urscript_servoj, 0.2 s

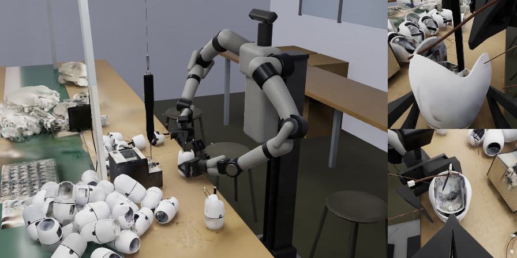R joints -29 63 -70 -112 26 -7 -22, 328 -34 100, 19 84 -50, 97 -22 0, 0. L joints 1 54 -48 -104 18 -23 -19, 332 16 49, 39 -89 -23, -91 -40 0, 81. Camera 930 1692 857, -33 -88 -34, -94 35 0
servoj([-0.4976, 1.1021, -1.2152, -1.9600, 0.4538, -0.1151, -0.3806]) # right
rq_move(255) # right
servoj([0.0227, 0.9490, -0.8426, -1.8178, 0.3119, -0.4065, -0.3355]) # left
rq_move(24) # left

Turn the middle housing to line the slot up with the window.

servoj([-0.4932, 1.0887, -1.2134, -1.9526, 0.4457, -0.1141, -0.3786]) # right
servoj([0.0155, 0.9607, -0.8441, -1.8336, 0.3182, -0.3946, -0.3226]) # left
rq_move(22) # left
